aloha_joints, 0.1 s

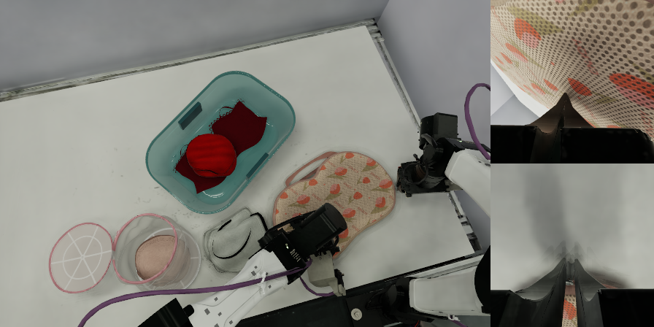R joints -24 96 51 -41 17 79, 247 -437 19, -5 -31 -95, -97 24 -3, 9. L joints -69 127 87 -13 6 108, 227 -212 38, 14 -60 -79, 1 80 -60, 0. Camera 141 -3 792, 32 -8 -94, -25 -97 0
[-1.205, 2.209, 1.519, -0.219, 0.109, 1.883, 0.00, -0.416, 1.677, 0.897, -0.721, 0.297, 1.371, 0.10]

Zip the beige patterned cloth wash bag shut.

[-1.205, 2.229, 1.504, -0.274, 0.114, 1.871, 0.00, -0.400, 1.541, 0.760, -0.882, 0.285, 1.803, 0.00]
